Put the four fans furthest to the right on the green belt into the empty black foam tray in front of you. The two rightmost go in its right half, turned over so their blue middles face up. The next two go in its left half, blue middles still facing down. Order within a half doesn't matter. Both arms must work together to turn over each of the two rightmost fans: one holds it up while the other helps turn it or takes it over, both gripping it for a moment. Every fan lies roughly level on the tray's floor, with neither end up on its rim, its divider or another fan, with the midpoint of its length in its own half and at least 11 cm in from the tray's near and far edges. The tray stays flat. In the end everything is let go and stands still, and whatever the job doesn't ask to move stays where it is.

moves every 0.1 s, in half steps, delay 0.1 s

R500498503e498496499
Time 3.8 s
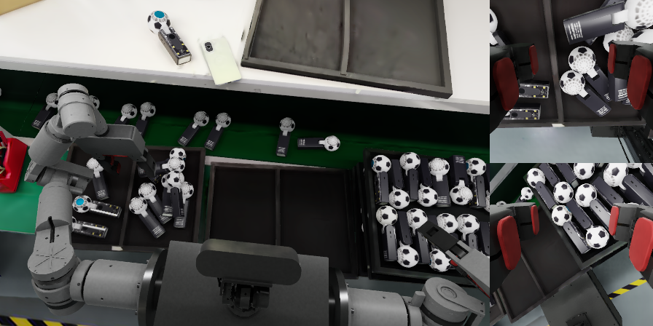C566 R631711286504583556572536441106e668670206 L404765358501600501600499491106e364702330

R504490508500504497500e492482494
R503484518498510499500e485462493
R506478531498512496500e478444495
R507476545498514493500e472426500
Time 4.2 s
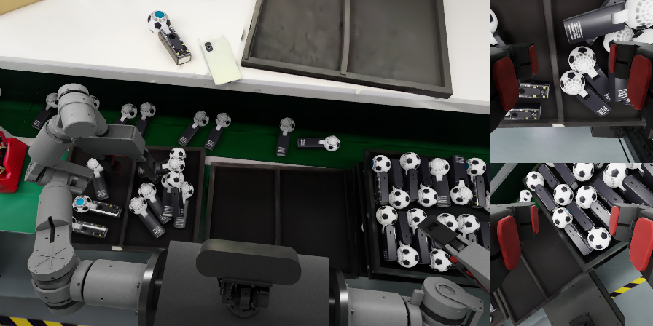C566 R631710288506583555570536438106e667667206 L404765358501600501600499491106e364702330

R506474558495514491500e464412509
R505476569495512488500e459400523
R503482581496508483500e455398541
R495490593495502481500e451398558
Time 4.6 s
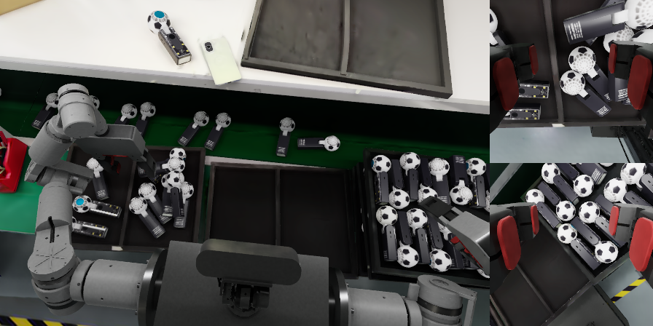C566 R632705302518584551565529430106e659647210 L404765358501600501600499491106e364702330

R486502601494496479500e447400576
R473514603492490478500e444410591
R460528600491486479500e445422603
R447542594491480482500e447440607
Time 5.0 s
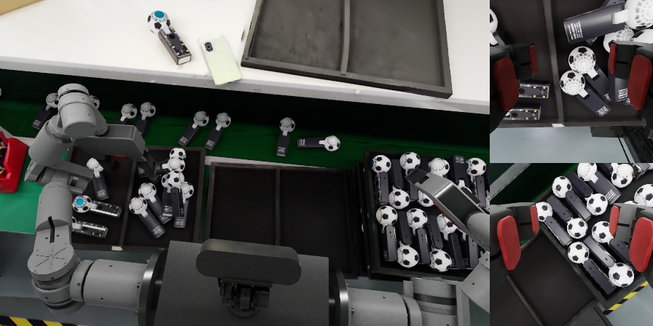C566 R629707320527584548569518430106e650629223 L404765358501600501600499491106e364702330

R441552583492478485500e451456602
R438554568492478488500e454468595
R441550552492480491500e460480582
R451540537492484494500e469488562
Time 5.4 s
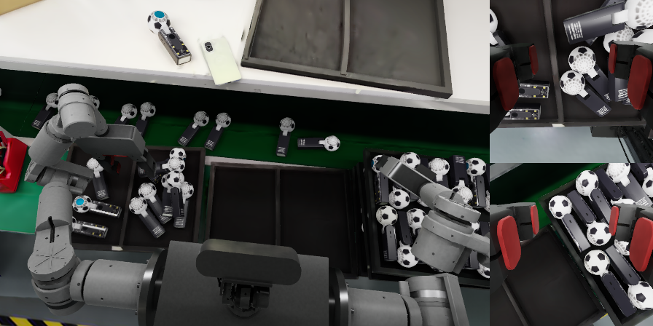C566 R618718338529584547580506440106e641620244 L404765358501600501600499491106e364702330

R470522520495490496500e482494537
R486506507e493498512
R497496503
R499494502
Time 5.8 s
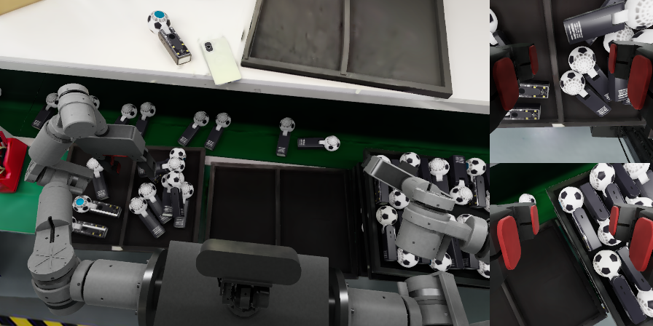C566 R611724342528585545584501446106e637618253 L404765358501600501600499491106e364702330

R499492502
R499492502
R500494500
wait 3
R498500509e496500507
R489504532e487498528
R477514562501496498500e472500558
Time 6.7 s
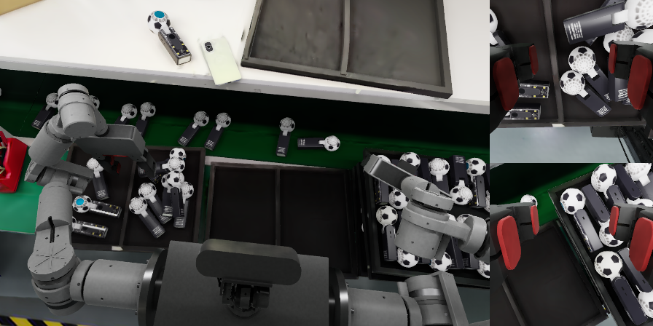C566 R610724344528584546585501447106e635618255 L404765358501600501600499491106e364702330

R464526590502494494500e461506584
R451540611502492494500e447516610
R436560623502488494500e440530622
R420580629502484494500e433548629
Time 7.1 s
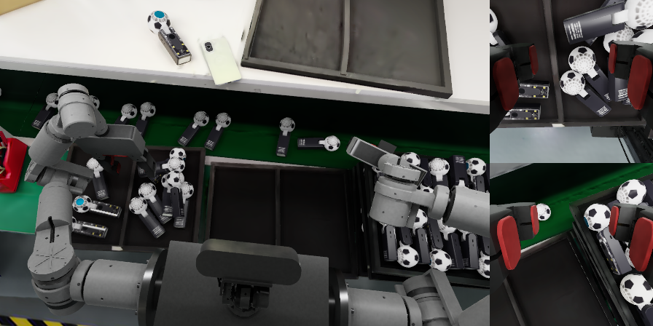C566 R603728360528583548587500450106e628619270 L404765358501600501600499491106e364702330

R403600625502480494500e428566630
R388616612501478496500e425584620
R376624592501476498500e426594607
R370624571502476501500e431598588
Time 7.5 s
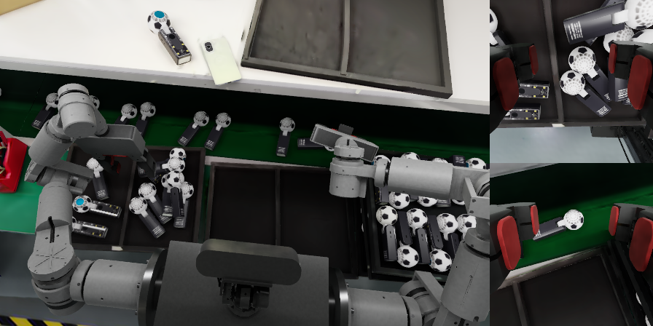C566 R581750389523581554593497464106e612635298 L404765358501600501600499491106e364702330

R374616548502476501500e436596569
R387600528502480501500e443586552
R410578513500484503500e456566534
R445546506499490502500e475540518
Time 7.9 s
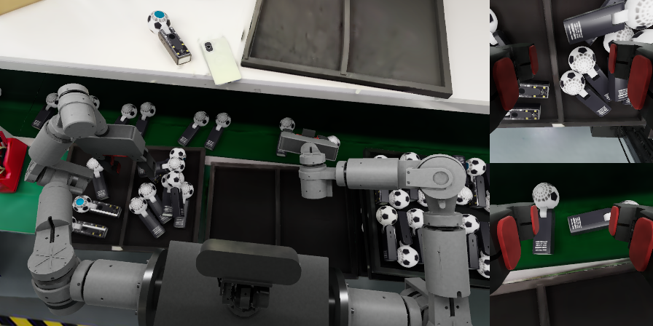C566 R556773397513581557598499479106e600652311 L404765358501600501600499491106e364702330

R479516503e489516507
hold
hold
hold
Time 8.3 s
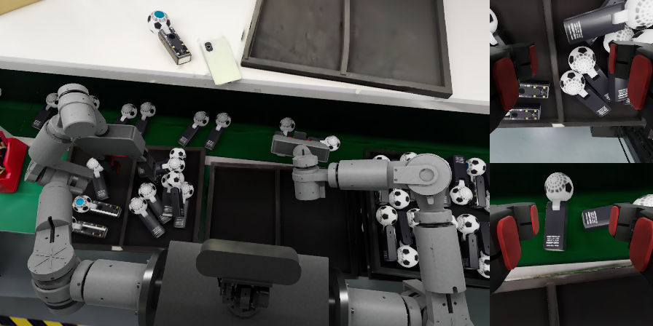C566 R551777398511581557598500482106e597658314 L404765358501600501600499491106e364702330

hold
R489528501e488522508
R463592500499500502500e468574523
R441642490496498505500e453612528
R444622482495498503500e459596518
R471556488e479546506
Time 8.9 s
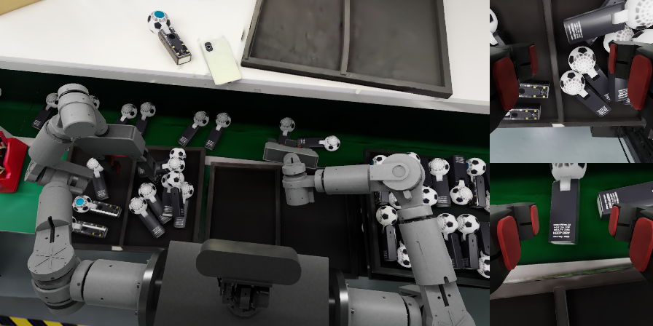C566 R544796397510582556598501482106e592670317 L404765358501600501600499491106e364702330

R491512498
hold
hold
hold
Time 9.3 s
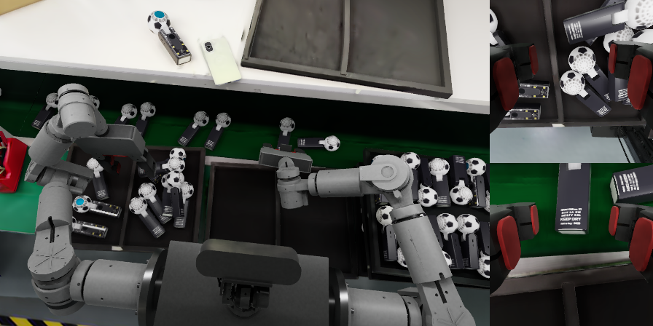C566 R542800397510583556598501482106e589675318 L404765358501600501600499491106e364702330

R502498501500500500460
R502500501500500500460
R500500500500498500460
R498500499500500500460
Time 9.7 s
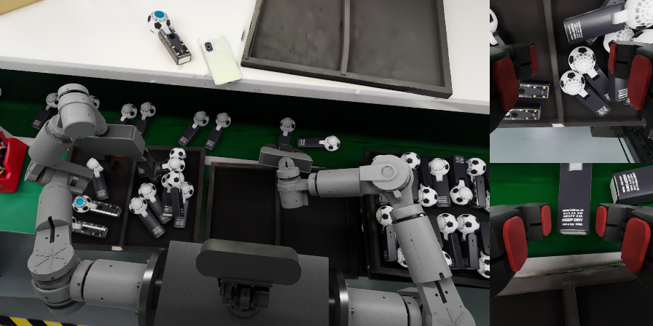C566 R542800397510582556598501482070e589675318 L404765358501600501600499491106e364702330

R500500500500500500468
R500500500500500500495
R500500500500500500493
R500500500500500500493
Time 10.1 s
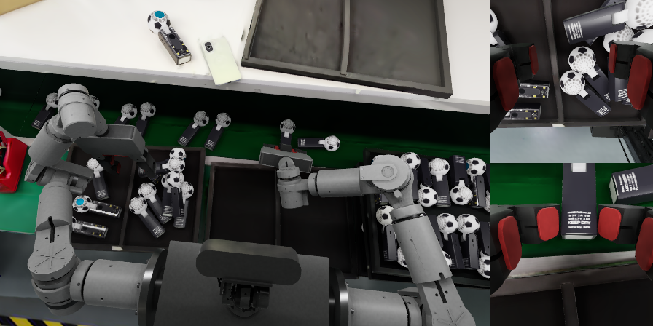C566 R542800397510582556598501482018e589675318 L404765358501600501600499491106e364702330

R500500500500500500493
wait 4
R499498502500502503493e506496500
R496494507500506513493e517488501
R491490514499514526493e534476500
R487480518500520537493e548464499
R483470520498526546493e559456495
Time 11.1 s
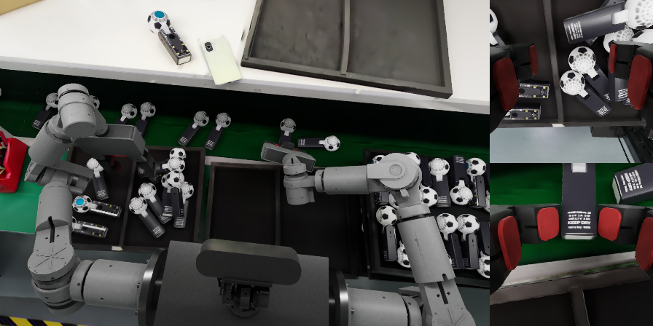C566 R541799398505583555597510477018e593673318 L404765358501600501600499491106e364702330

R480456517495530553493e569448490
R473442511491532560493e575444482
R469426506488534563493e580442476
R466414497487534565493e578444469
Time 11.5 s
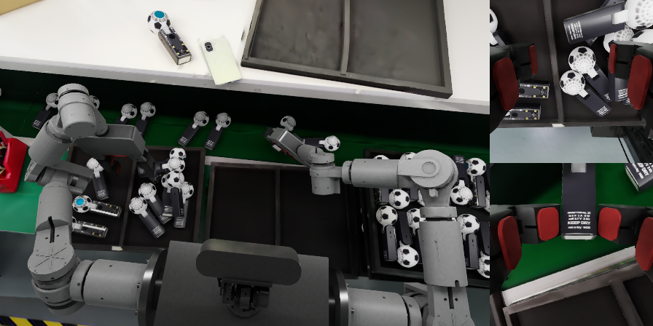C566 R535788401481583553575547453018e608661315 L404765358501600501600499491106e364702330

R462404492486532564493e575448464
R463398488484528562493e570454460
R466398485484524557493e563462462
R470408483487518547493e551470464
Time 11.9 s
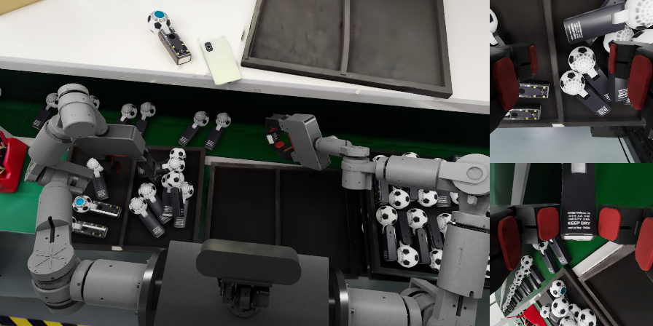C566 R528769399456574551535566434018e623652308 L404765358501600501600499491106e364702330

R478428486489512535493e537478471
R488456493493506520493e523488482
R497482497498504509493e509496492
R500496500
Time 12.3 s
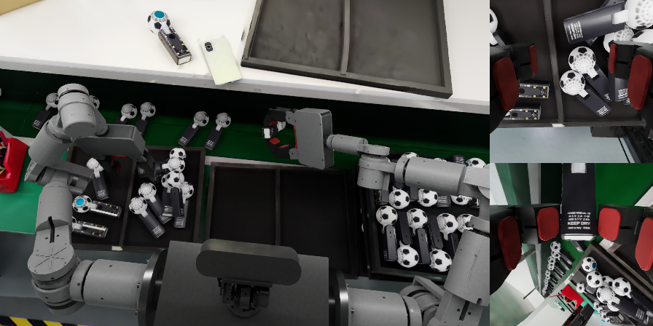C566 R524757397445567550515567427018e630648303 L404765358501600501600499491106e364702330

hold
hold
hold
hold
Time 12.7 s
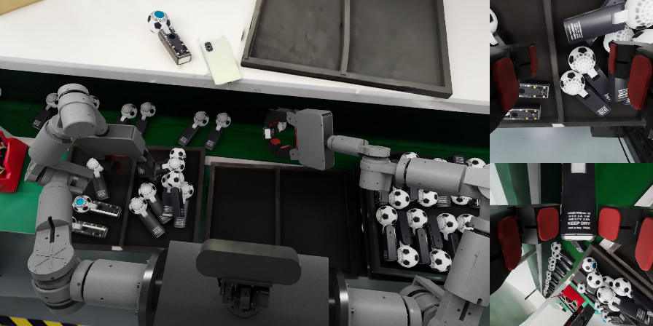C566 R524757396446567550514566427018e630647303 L404765358501600501600499491106e364702330

hold
Re494492498 L527494515503496487500e490500494
Re494492498 L583466551509484458500e470502480
L613430590516476438500e455502470
L587426586515480448500e462500473
L535460542509490476500e482500487
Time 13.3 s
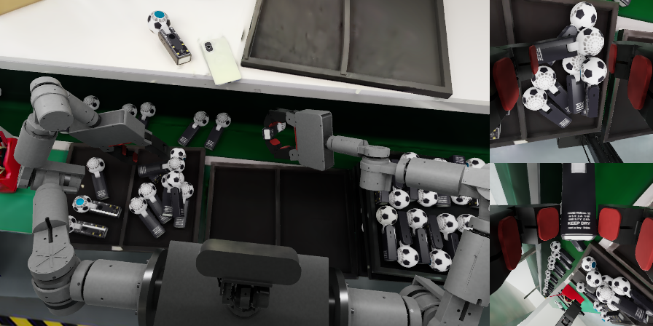C566 R524757396445567550515567427018e629647303 L420755370530595511595469500106e358702327

L506490508
hold
hold
hold
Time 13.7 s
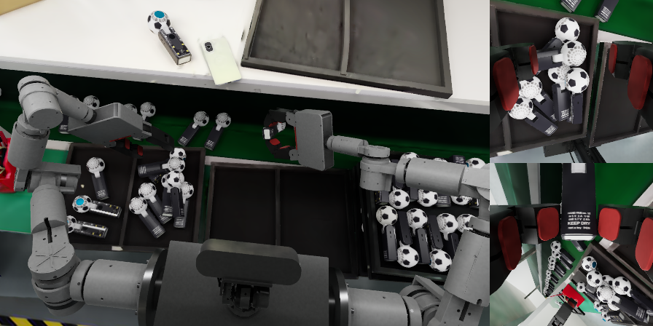C566 R524757396445567550514566427018e629647303 L423752373536592514593463502106e357703325

Re491492498 L516502503498500496500e506506502
Re491492498 L558506512497498485500e518522507
L616510524493496471500e536546510
L663510533489494457500e555566509
L692506541485490446500e568586503
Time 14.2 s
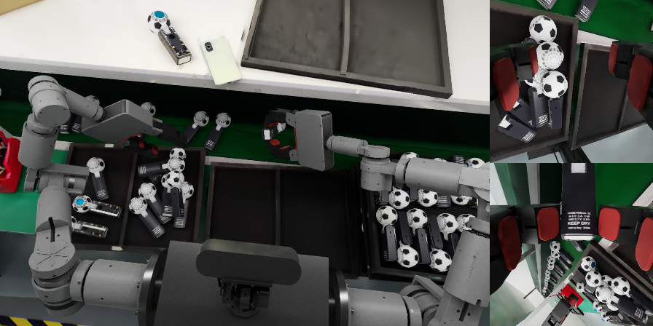C566 R524757396445567550515567427018e628646303 L439753377549586511586450505106e362709326

L706500547481484439500e580598494
L704498556476476435500e592604481
L689502564470470436500e596606466
L664512570465466439500e600598453
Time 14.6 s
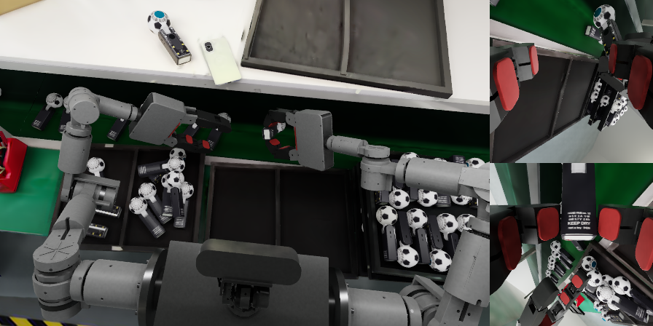C566 R524757396445567550515566427018e628646303 L481753388581558510555420525106e379729324

L637526570465464445500e599588445
L608544567465464452500e594578435
L580558557465466460500e584560437
L556560545468470470500e569546443
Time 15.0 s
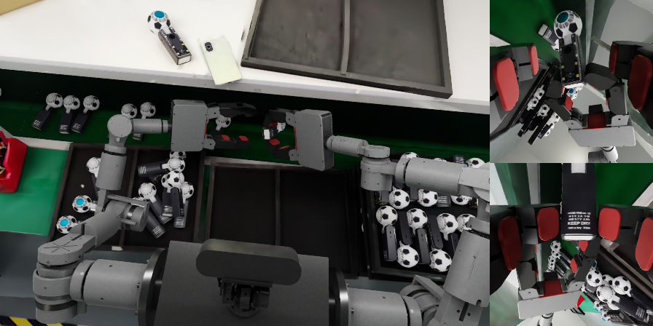C566 R523757396445567550515566427018e628646303 L508759402593529522512417555106e398746313

L538554529475476479500e551530454
L521536515486486488500e530518470
L508514506494494495500e513506490
hold
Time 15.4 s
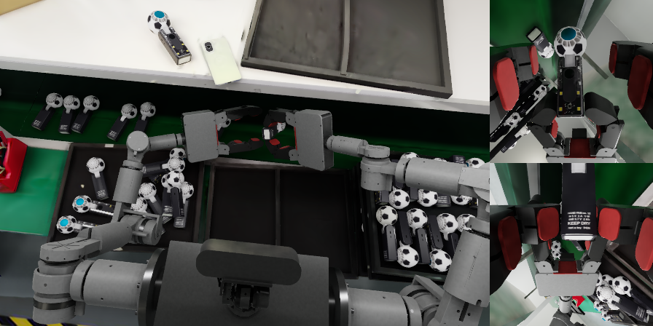C566 R523757396445567550515566427018e628646303 L515769407593521531494426567106e407753304

hold
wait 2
Re491492498 L528498495498498496500e516502493
Re491492498 L580490486493496486500e547510475
L589486484490494484500e556508471
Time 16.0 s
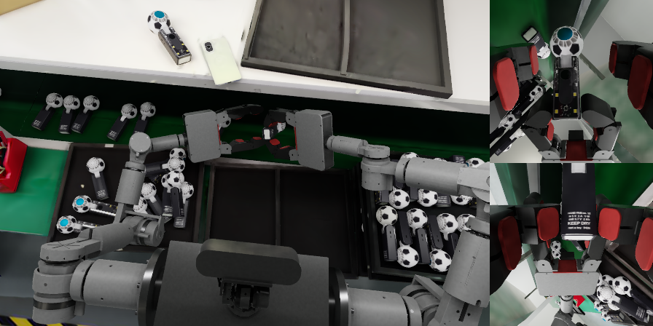C566 R524757396445567550514566427018e628645302 L519768407593518533490427567106e410753303

L547494490495496491500e531506482
L510500498
hold
hold
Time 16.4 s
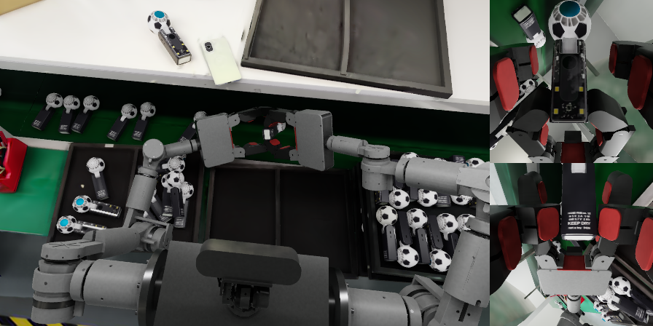C566 R524757396445567550515566427018e627645302 L528767405593514534485430570106e416754299

hold
hold
hold
Re491492498 L500498500500500500460
Re491492498 L500500500500500500460
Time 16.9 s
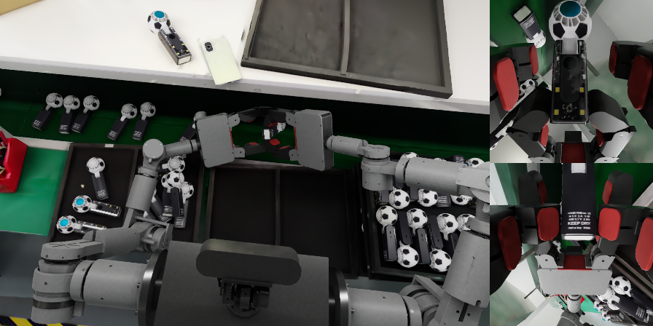C566 R523757396445567550514566427017e627644302 L528767405593514534485430570081e416754299

L500500500500500500460
L500500500500500500460
L500500500497500500467
L500500500497500500481
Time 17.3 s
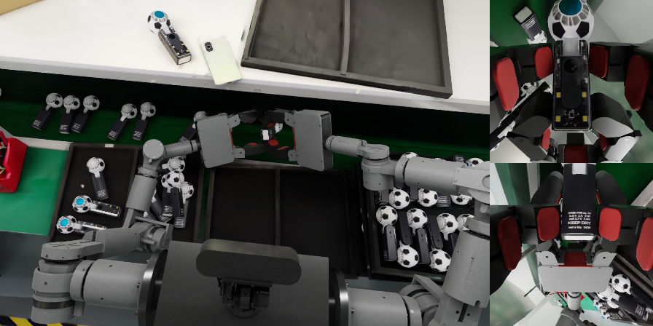C566 R522756395444567549515566427017e626644302 L528767404593514534485430569029e416754299

L500500500498500499481
L500500500500500500481
hold
hold
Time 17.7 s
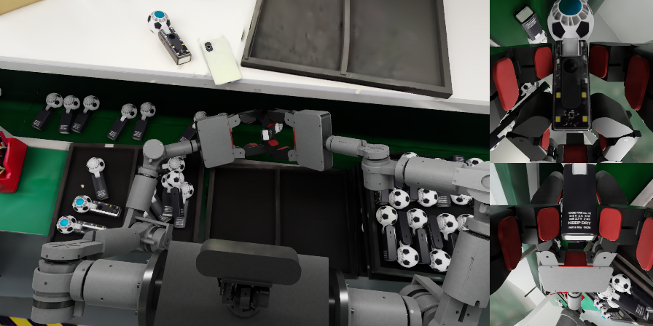C566 R522756395444567549515566427017e626644302 L528768404593514534485430570029e416754299

hold
hold
R500500500500500500540
R500500500500500500540
R501500498500500500540e493494499
